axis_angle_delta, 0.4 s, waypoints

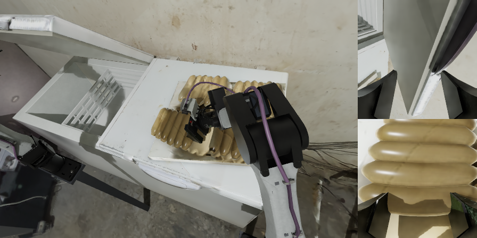R 322 -36 336, -12 87 -47, 99 13 -3, 76. L 271 670 726, 85 22 -47, 43 22 88, 68. Camera -10 -260 980, 46 36 -81, 38 -91 -19

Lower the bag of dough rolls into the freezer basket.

right position: 0.2 0.2 0.3; rotation: 0.48 -0.87 -0.12 0.8; gripper: 7.6
left position: -0.8 -11.2 -7.0; rotation: 0.20 -0.12 -0.97 24.3; gripper: 6.8
